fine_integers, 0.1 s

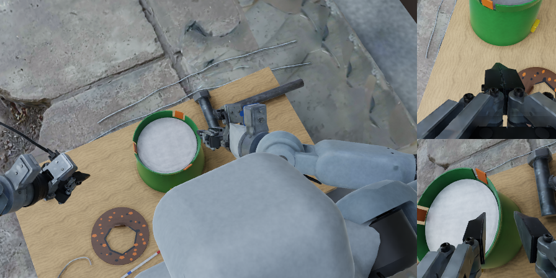R 405 -129 320, 63 25 -73, -6 -93 -37, 31. L 409 166 348, 16 -59 -79, -97 -25 -1, 0. Camera -29 67 1481, 33 -16 -93, -43 -90 0
40460,-12941,32012,-26317,2666,-9254,3108,40862,16571,34836,21001,-16248,7190,0

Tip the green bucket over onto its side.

40084,-12448,31969,-26993,2153,-10185,3511,40866,16568,34844,20986,-16234,7215,0
